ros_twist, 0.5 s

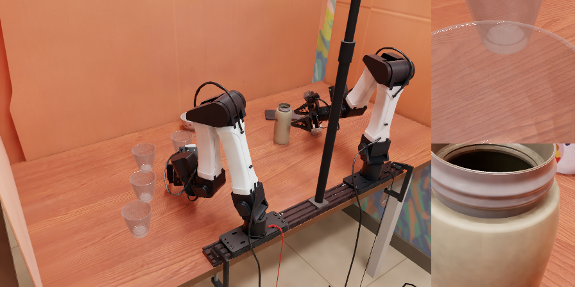R 346 -215 113, 73 62 -30, 67 -74 10, 91. L 340 283 60, 89 -34 -29, -37 -93 -4, 91. Camera -588 741 782, 73 -45 -52, -53 -85 0

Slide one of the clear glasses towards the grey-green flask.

right_twist: {linear: {x: 0.045, y: 0.039, z: -0.030}, angular: {x: 0.13, y: -0.16, z: 0.00}}
right_gripper: {position: 0.091}
left_twist: {linear: {x: 0.039, y: -0.011, z: -0.018}, angular: {x: 0.00, y: -0.03, z: -0.01}}
left_gripper: {position: 0.091}
